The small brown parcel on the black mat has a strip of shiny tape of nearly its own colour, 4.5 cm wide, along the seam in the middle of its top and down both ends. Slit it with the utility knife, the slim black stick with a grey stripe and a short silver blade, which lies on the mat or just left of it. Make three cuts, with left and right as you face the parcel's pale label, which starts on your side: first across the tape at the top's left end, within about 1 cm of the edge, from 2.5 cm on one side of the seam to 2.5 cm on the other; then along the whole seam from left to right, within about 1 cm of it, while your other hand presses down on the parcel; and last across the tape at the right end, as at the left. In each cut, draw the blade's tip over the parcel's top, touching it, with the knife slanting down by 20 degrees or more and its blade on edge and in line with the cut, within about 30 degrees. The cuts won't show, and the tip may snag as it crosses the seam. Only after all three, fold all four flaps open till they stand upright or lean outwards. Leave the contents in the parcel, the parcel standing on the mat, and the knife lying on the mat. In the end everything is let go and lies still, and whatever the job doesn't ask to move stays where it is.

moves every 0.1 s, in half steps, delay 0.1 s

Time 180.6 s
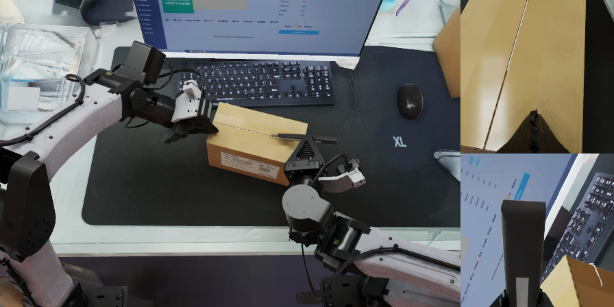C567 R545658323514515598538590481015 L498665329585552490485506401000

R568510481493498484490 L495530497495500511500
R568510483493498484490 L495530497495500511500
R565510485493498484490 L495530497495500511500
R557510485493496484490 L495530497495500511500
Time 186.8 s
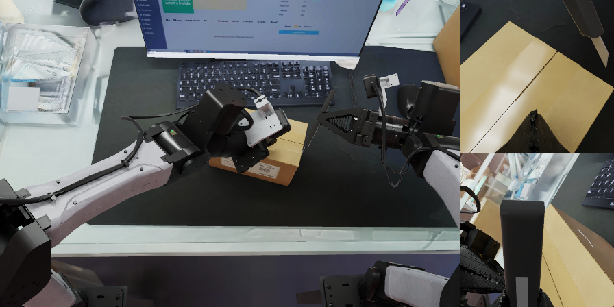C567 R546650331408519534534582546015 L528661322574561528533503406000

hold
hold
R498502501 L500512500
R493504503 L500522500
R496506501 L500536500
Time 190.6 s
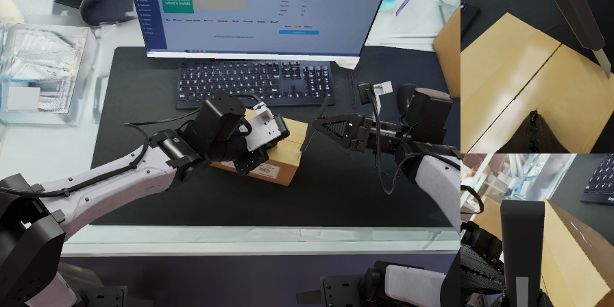C567 R545655330407517533532583546015 L529665323576558529533505406000

R513522524499504494490 L493520496495498505500
R516520535499506494490 L493520496495498505500
R520518546500508492490 L493520496495498505500
R523516553505510489490 L493520496494498507500
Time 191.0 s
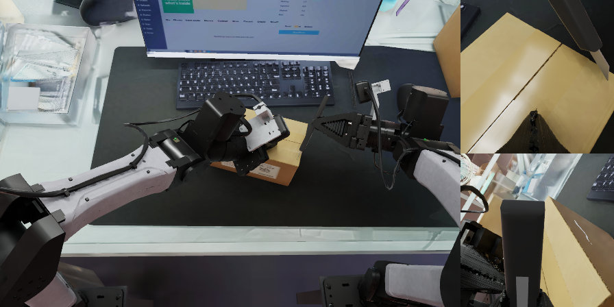C567 R545655331406514530527585545015 L529665323576558529533505406000

R525512561507512487490 L493520496494498507500
R528510564510512486490 L493520496495498505500
R530510567510512484490 L493518496495498505500
R533510567510512484490 L494518499495498505500
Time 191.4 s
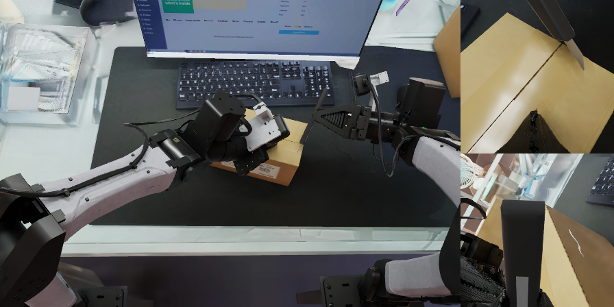C567 R546656337405513528525586544015 L529665323576558529533505406000

R534510566508514485490 L493518496495498505500
R533508559508512485490 L495518497495498505500
R530504556507512487490 L495518497495498505500
R531502552512514484490 L495518497495498505500
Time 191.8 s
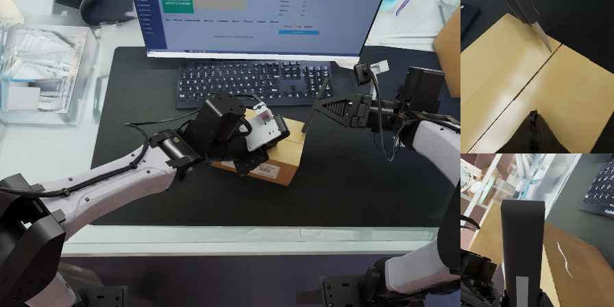C567 R547656343405514528526586544015 L529665323576558529533505406000

R524504537509512488490 L493518496495498505500
R521506525507510487490 L493518496495498505500
R521506525507510489490 L495518497495498505500
R521506523507510489490 L493518496495498505500
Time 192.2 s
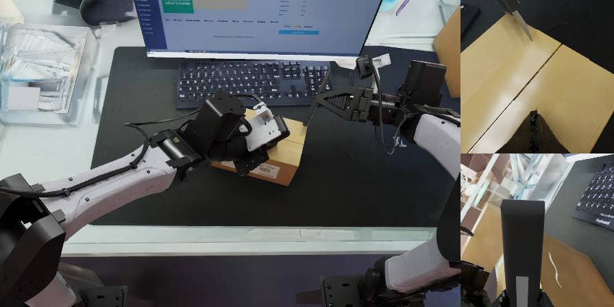C567 R548655345406515530528585545015 L529665323576558529533505406000

R521506523507510489490 L493518496495498505500
R518506521507508489490 L492518498495498505500
R513508515504506493490 L495518497495498505500
R508510508501504494490 L495518497495498505500
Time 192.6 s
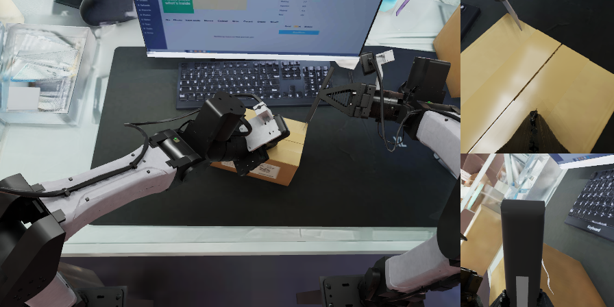C567 R550655348407517532531583546015 L529665323576558529533505406000

R505510503 L495518497495498505500
R503510503 L493518496495498505500
R503510503 L493518496495498505500
R503510503 L495518497495498505500
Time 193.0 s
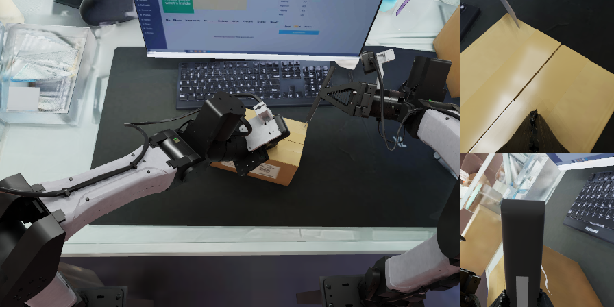C567 R550655348407517532531583547015 L529665323576558529533505406000

R503510503 L493518496495498505500
R505510503 L493518496495498505500
R503510503 L493518496495498505500
R503510503 L495518497495498505500
R503510503 L495518497495498505500
R503510503 L493518496495498505500
R510470502507502497490 L493518496495498505500
R514432503517502498490 L493518496495498505500
R520416501515502497490 L498472500500500500500
R518402492512498501490 L501426502506500493500
